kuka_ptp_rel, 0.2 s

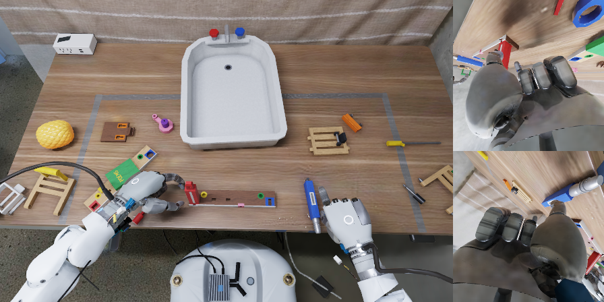R joints -108 -39 3 -132 -81 -15 -8, 390 -249 76, 60 -12 -79, -80 -7 -59, 48, tips -54 -134 235, -51 -192 235, -20 -142 134, 1 -143 131, 21 -149 123. L joints 81 55 6 -117 19 -6 -8, 422 143 62, 2 -51 -86, 100 -2 4, 34, tips -67 144 220, -66 187 220, -32 149 122, -11 151 120, 9 156 112. Camera 158 9 845, 46 1 -89, -1 -100 -1

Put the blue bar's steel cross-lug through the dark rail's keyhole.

R: PTP_REL {A1 2.39, A2 4.47, A3 -2.65, A4 -1.64, A5 1.67, A6 -3.36, A7 4.59}
R: GRIP(47.2)
L: GRIP(36.3)
